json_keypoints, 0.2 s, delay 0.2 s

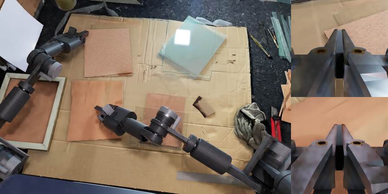R 430 185 27, 44 66 -61, 84 -55 0, 0. L 771 319 27, 79 -21 -57, -25 -97 0, 0. Camera 49 -49 975, 43 6 -90, 14 -99 0
{"right": {"points": [377.5, 105.0, 100.5, 421.4, 190.0, 27.4, 438.1, 179.0, 27.4]}, "left": {"points": [675.8, 344.2, 95.4, 768.6, 309.6, 26.9, 773.7, 329.0, 26.9]}}

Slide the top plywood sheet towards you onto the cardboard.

{"right": {"points": [372.5, 105.5, 100.3, 415.7, 190.2, 26.4, 432.5, 179.3, 26.5]}, "left": {"points": [675.8, 344.4, 95.6, 768.5, 309.9, 26.9, 773.6, 329.3, 26.9]}}
